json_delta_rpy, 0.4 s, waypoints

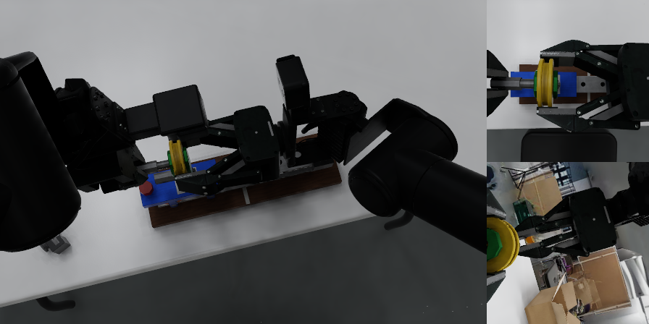R 414 111 167, -3 100 -1, 96 3 -28, 56. L 412 170 179, 1 -17 -98, -100 -4 0, 14. Camera 212 70 825, 27 -5 -96, -19 -98 0

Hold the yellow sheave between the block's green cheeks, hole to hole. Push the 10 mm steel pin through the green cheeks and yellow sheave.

{"right": {"position": {"x": -0.5, "y": 1.2, "z": 0.6}, "rotation": {"roll": 0.0, "pitch": 0.0, "yaw": 0.1}, "grip": 0.14}, "left": {"position": {"x": -0.1, "y": -13.7, "z": 0.7}, "rotation": {"roll": -0.4, "pitch": -0.1, "yaw": -0.4}, "grip": 0.00}}
